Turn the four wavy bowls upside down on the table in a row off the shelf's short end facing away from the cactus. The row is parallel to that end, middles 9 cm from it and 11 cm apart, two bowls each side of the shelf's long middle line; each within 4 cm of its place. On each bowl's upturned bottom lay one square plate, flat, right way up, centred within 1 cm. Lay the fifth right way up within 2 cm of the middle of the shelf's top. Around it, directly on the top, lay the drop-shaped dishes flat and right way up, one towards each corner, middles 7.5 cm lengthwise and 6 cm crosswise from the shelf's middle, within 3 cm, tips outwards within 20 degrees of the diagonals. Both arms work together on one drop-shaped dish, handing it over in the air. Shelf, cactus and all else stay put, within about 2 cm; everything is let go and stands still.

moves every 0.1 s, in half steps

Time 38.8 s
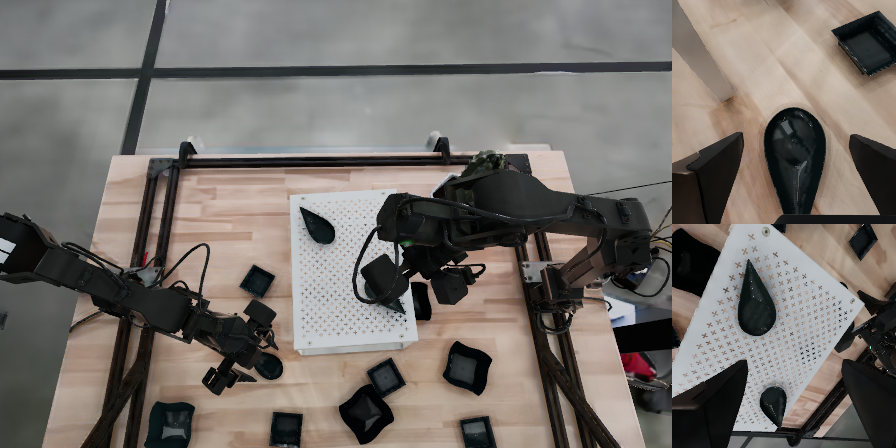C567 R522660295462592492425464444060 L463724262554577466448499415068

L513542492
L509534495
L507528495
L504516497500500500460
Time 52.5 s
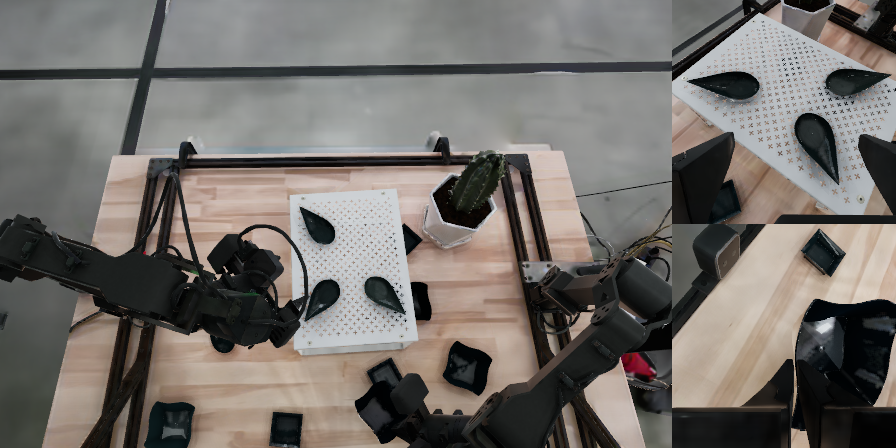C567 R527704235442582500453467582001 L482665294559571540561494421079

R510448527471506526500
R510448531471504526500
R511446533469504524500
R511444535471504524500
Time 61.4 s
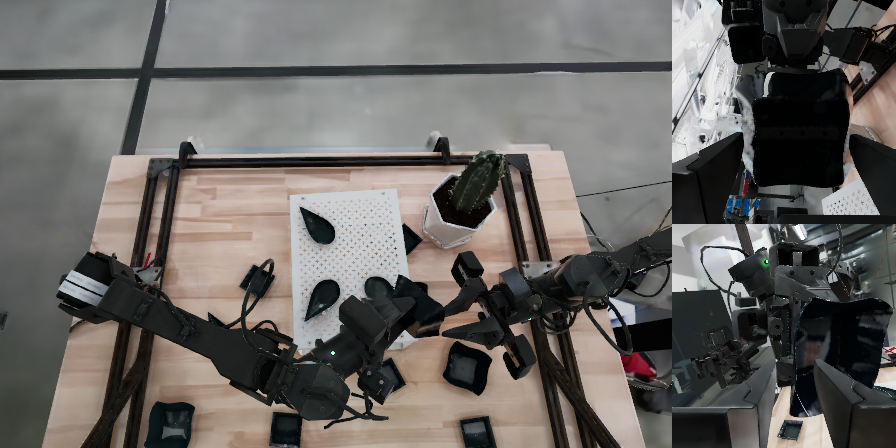C567 R538650272404492472471529591023 L526651278584515553501596472067

R529504508
R534474510
R540444511
R536422509
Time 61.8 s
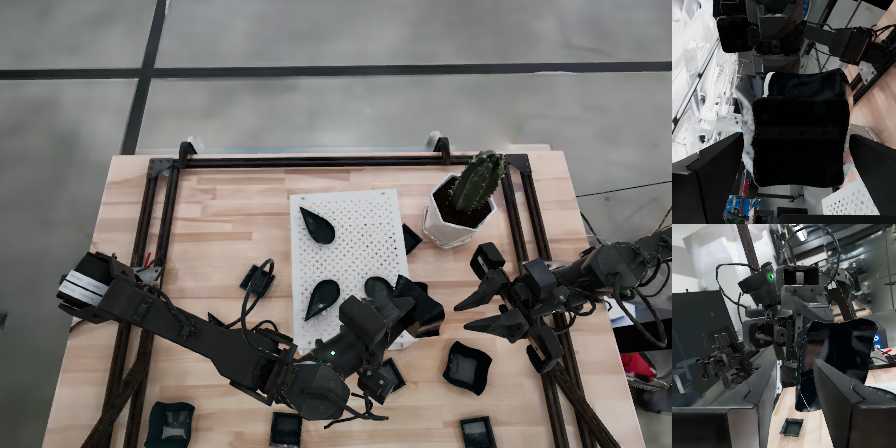C567 R545643274404492472471528591023 L526651278584515553501596472067

R527418508
R515448504
R504482501
hold
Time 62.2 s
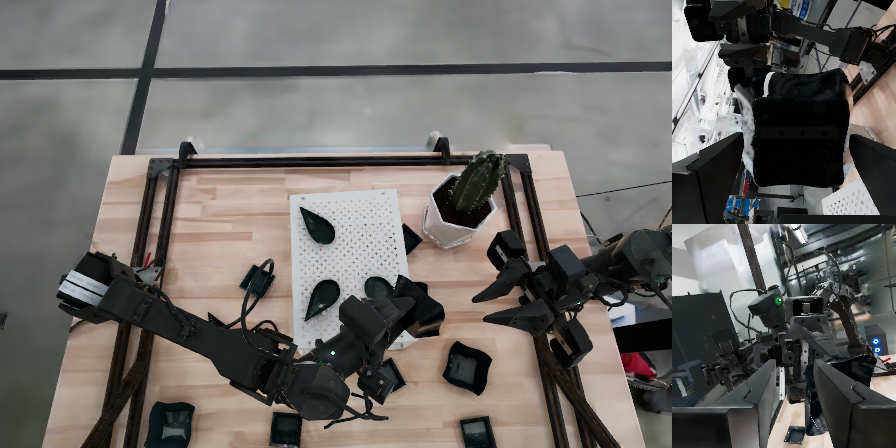C567 R547634275404492473471528592023 L526651278584515553501596472067

hold
hold
hold
L499492490495512507490
L496486482490524516490
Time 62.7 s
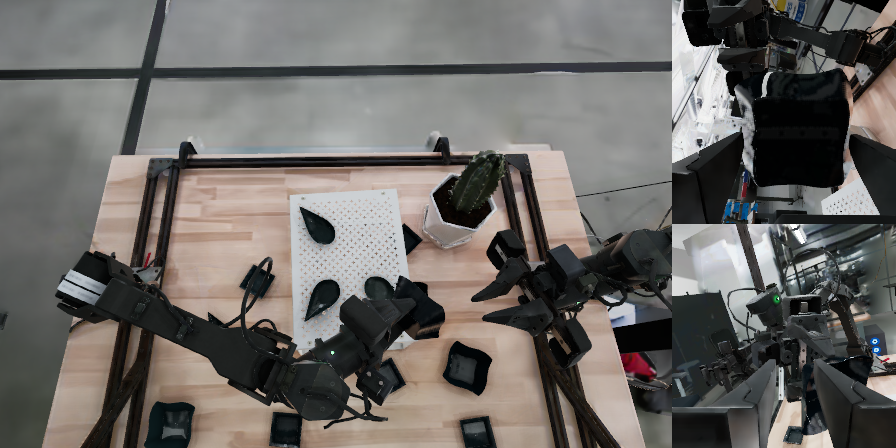C567 R547634275404492473472528592023 L526650276586519548496595470067

L493480479486530518490
L493480479484528518490
L493482477484528518490
L493480477486528518490
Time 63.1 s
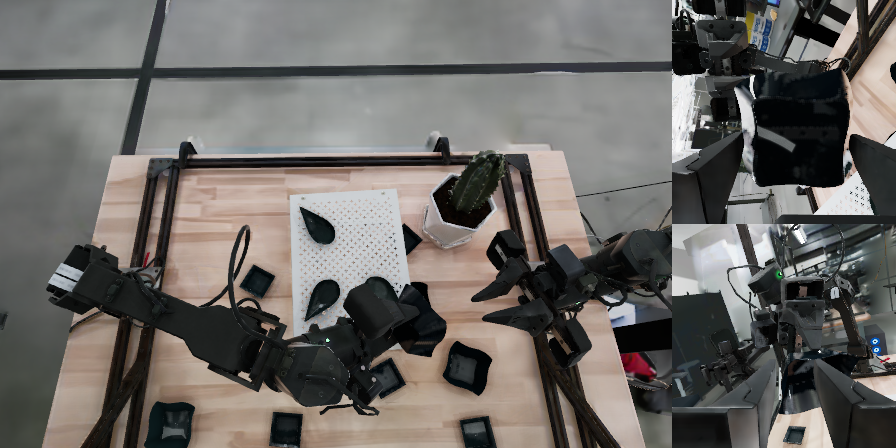C567 R547634275404492473471528592023 L525647272589535528477590463067

L491482477486530518490
L491482479486530518490
L491482479486528518490
L491482477484528518490
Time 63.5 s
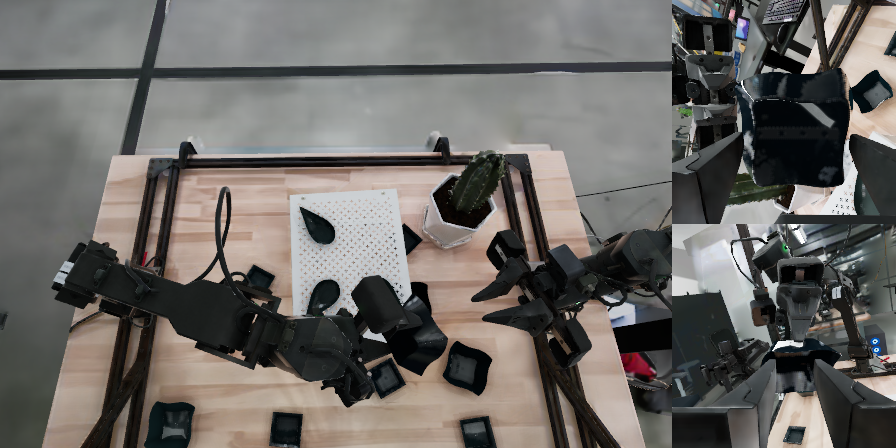C567 R547634275404492473471528592023 L523643268587548506458582460067

L496490486491516511490
L499496496497506505490
hold
hold
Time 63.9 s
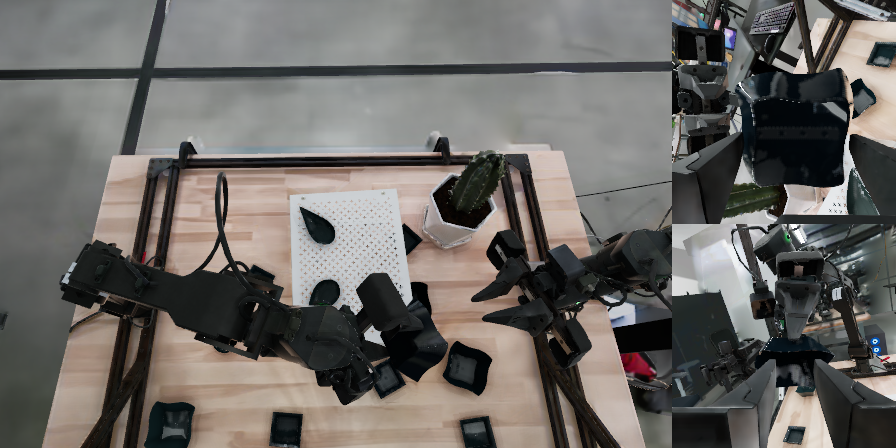C567 R547634275404492473471528592023 L522642267586552501453579460067

hold
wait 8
L502540486504506512490
L502640453508522543490
L481760418513542583490
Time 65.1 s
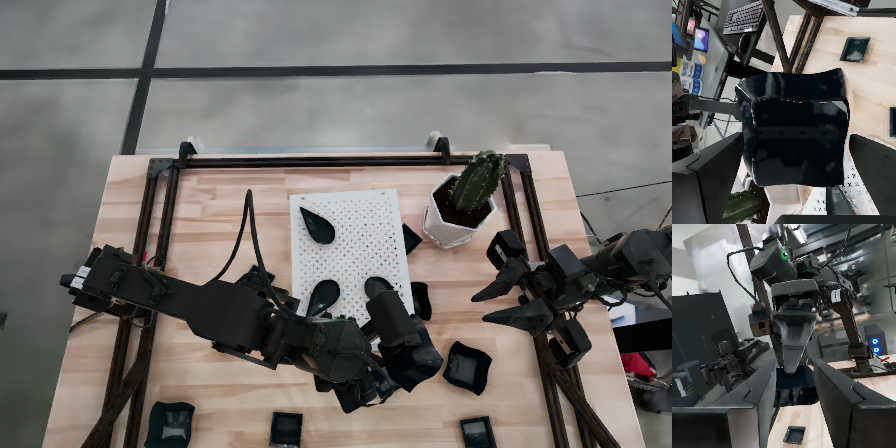C567 R547634275404492473471528592023 L522659261574567495435569467067

L437828406513554609490
L444706443506534570490
L417674457501528568490
L396670460500526575490
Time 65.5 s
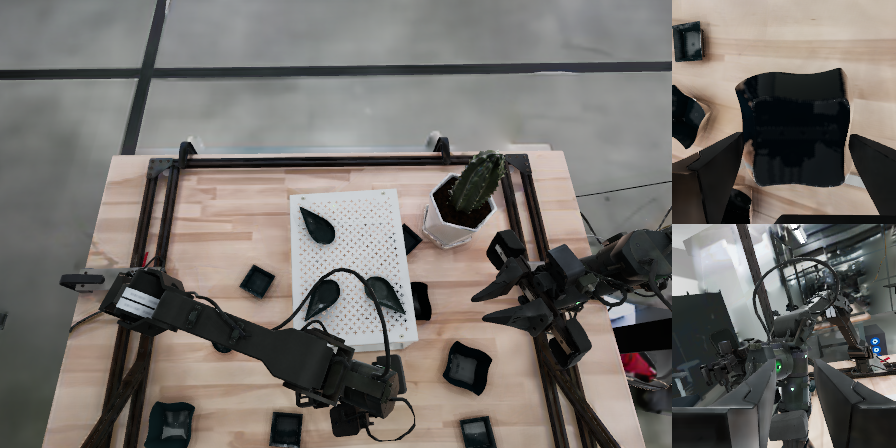C567 R547634275404492473471528592023 L511698251534593485406532487067

L398650466499522569490
L452564486498510531490
L494506497
hold
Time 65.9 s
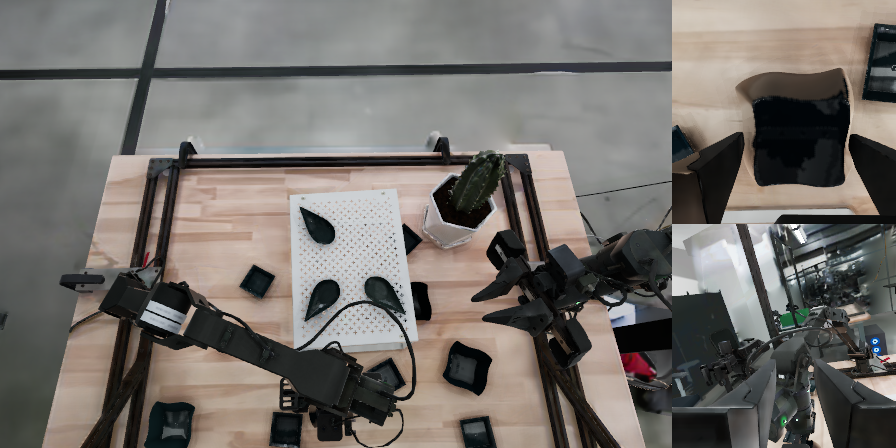C567 R547634275404492473471528592023 L497718247501598482400500497067

hold
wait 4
L500514502
L501526504
L501532504
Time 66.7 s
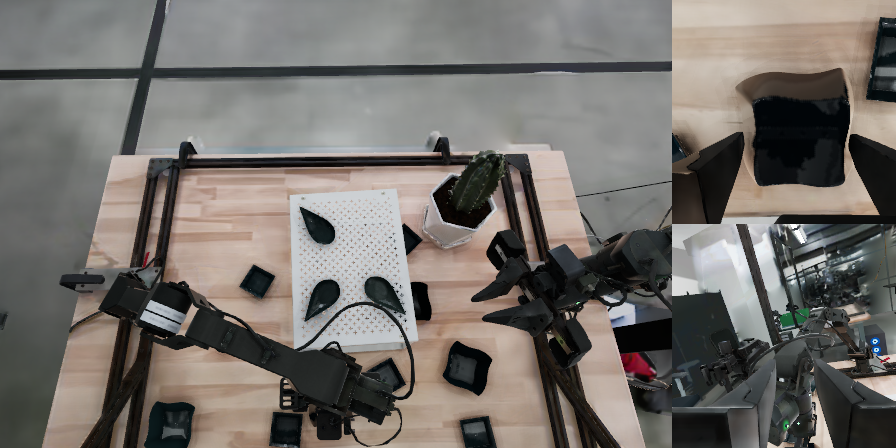C567 R547634275404492473471528592023 L496721247501598482400500497067

L500528502502500502490
L500520500
L502514500
L502510500
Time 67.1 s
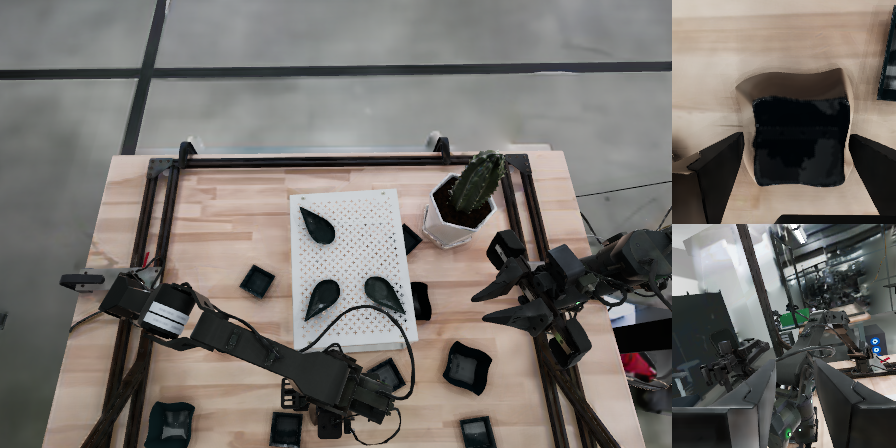C567 R547634275404492473471528592023 L496724247500599483400499497067

L500508500
L500504500500500500514
L500502500500500500513
L502500500500500500511
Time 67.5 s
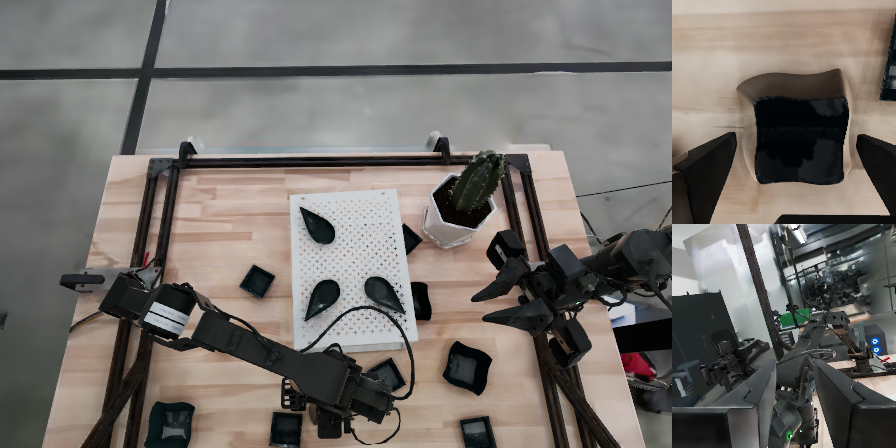C567 R547634275404492473471528592023 L496725247500599483400499497077

hold
hold
hold
hold
L498480502
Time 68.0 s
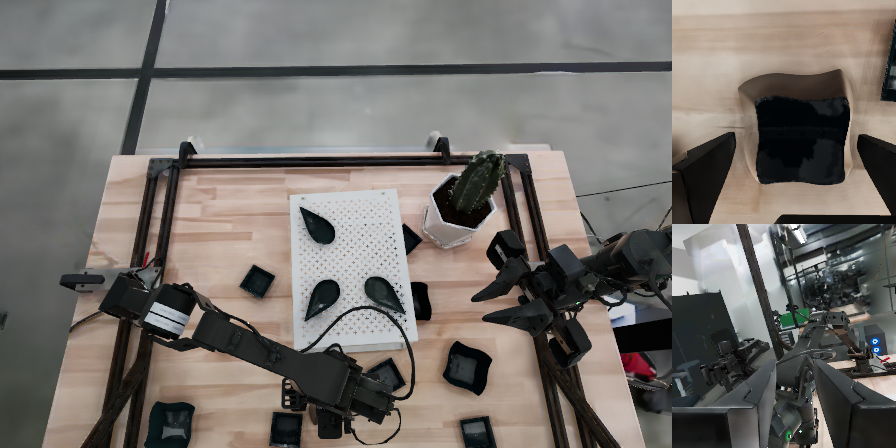C567 R547634275404492473471528592023 L496725247500599483400499497078

L499458504
L488446498501496490500
L474450489503494481500
L463456479505492479500
